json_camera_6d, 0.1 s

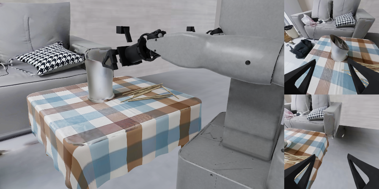R 212 -239 1144, -74 19 64, 59 -25 76, 89. L -105 -120 773, -74 17 65, 61 -23 76, 89. Camera 329, 0 -94 -33
{"right": {"position": [0.212, -0.239, 1.144], "rotation": [-0.311, -0.948, -0.073, 0.592, -0.254, 0.765], "gripper": 0.089}, "left": {"position": [-0.105, -0.120, 0.773], "rotation": [-0.277, -0.958, -0.073, 0.608, -0.234, 0.759], "gripper": 0.089}}

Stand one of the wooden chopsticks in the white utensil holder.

{"right": {"position": [0.200, -0.226, 1.136], "rotation": [-0.406, -0.904, -0.133, 0.460, -0.328, 0.825], "gripper": 0.089}, "left": {"position": [-0.105, -0.120, 0.773], "rotation": [-0.277, -0.958, -0.073, 0.608, -0.234, 0.759], "gripper": 0.089}}
